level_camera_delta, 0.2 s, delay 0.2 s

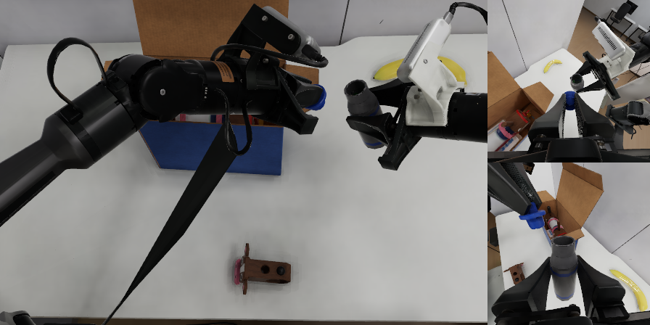R 136 571 323, -72 56 41, 50 0 87, 40. L 53 510 317, 75 58 31, 56 -31 -77, 15. Camera 851, -5 92 40, 100 5 0

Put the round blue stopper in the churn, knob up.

R500500500500500500489 L530462523505511488494
